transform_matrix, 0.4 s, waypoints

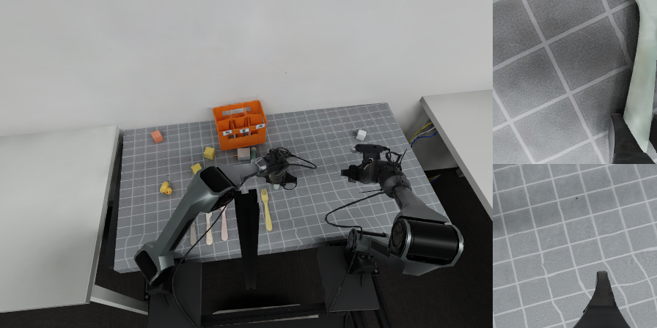R 238 -353 146, 46 -8 -88, -18 -98 0, 40. L 310 -104 13, 19 -11 -97, -38 -92 3, 20. Camera -200 46 970, 53 -3 -85, -10 -100 -2
right matrix: 0.870 -0.177 0.460 0.238 -0.157 -0.984 -0.082 -0.353 0.468 -0.001 -0.884 0.146; gripper: 0.040
left matrix: 0.903 -0.384 0.191 0.310 -0.368 -0.923 -0.114 -0.104 0.220 0.033 -0.975 0.013; gripper: 0.020

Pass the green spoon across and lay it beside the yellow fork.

right matrix: 0.853 -0.427 0.300 0.273 -0.463 -0.885 0.055 -0.313 0.242 -0.186 -0.952 0.154; gripper: 0.049
left matrix: 0.827 -0.521 0.211 0.291 -0.508 -0.854 -0.115 -0.108 0.239 -0.012 -0.971 0.070; gripper: 0.000
